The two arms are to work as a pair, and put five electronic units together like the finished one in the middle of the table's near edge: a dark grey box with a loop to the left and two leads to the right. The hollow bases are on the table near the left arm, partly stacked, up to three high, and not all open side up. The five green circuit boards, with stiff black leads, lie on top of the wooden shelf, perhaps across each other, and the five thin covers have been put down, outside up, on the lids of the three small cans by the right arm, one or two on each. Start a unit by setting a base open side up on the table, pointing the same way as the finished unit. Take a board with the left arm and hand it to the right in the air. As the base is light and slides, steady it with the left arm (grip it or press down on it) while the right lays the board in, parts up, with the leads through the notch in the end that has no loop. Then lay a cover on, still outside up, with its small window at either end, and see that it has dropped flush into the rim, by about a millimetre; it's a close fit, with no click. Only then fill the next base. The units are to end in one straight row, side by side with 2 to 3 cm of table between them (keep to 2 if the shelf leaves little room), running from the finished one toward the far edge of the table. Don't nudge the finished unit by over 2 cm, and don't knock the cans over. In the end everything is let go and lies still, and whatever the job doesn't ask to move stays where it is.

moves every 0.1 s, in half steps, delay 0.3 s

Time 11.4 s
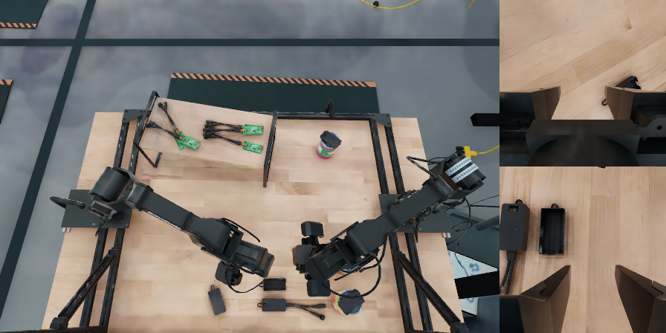C565 R539729284451587499496499600033 L507736289533594504586472457053

L463480556472410502500
L461482556472408504500
L463482556472408502500
L461482556474408503500
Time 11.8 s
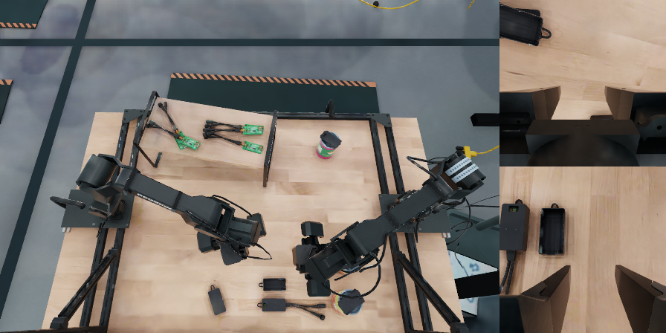C565 R539729284451587499496499600033 L498731303528596504591472530053

L461482556474408503500
L463482556474408503500
L463482556474408503500
L461482556474408505500
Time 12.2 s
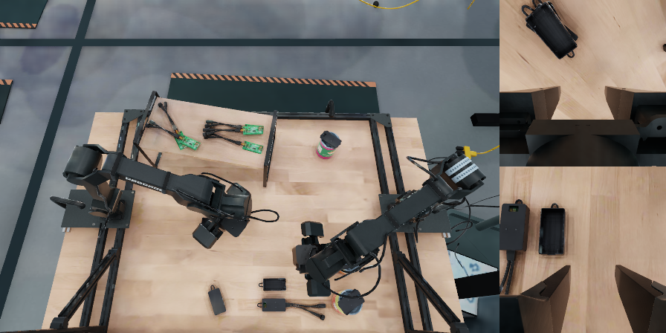C565 R539729284451587499496499600033 L492728312525597503560482578053

L461482556474408505500
L463480554476406503500
L463480554476406503500
L463482556476408503500
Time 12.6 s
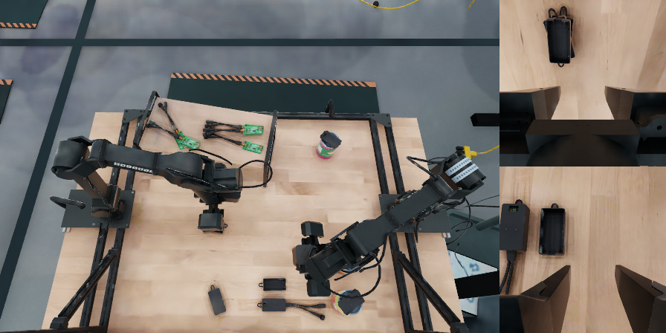C565 R539729284451587499496499600033 L483723325521598500493501600053

L463482554476408503500
L463482554476408505500
L463480554476408505500
L463480556476408505500
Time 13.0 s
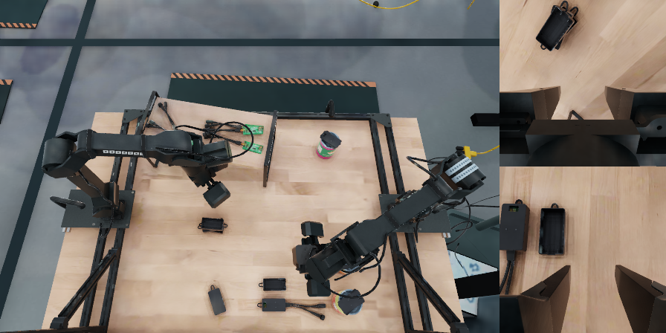C565 R539729284451587499496499600033 L477720335520598498440514579053

L465478554476408503500
L463480554476406505500
L463480554476406505500
L465480556476408505500
